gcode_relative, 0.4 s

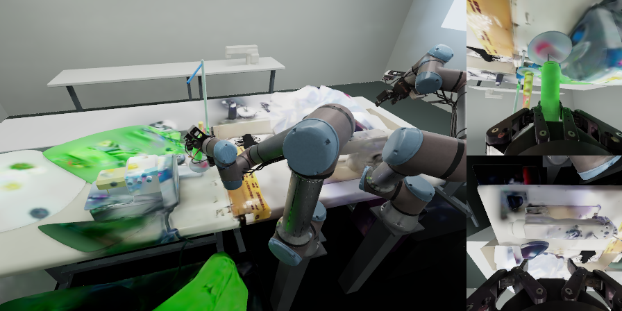R 372 -311 571, 47 -1 -88, 1 100 0, 87. L 415 631 478, 89 31 -35, -33 94 0, 37. Camera -459 662 1048, 77 -19 -61, -24 -97 0

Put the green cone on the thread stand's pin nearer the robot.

T1 G91 G1 X0.0 Y0.0 Z0.0 A0.0 B0.0 C0.0 S87.3
T2 G91 G1 X-0.5 Y0.1 Z-5.9 A0.0 B0.0 C0.0 S0.0
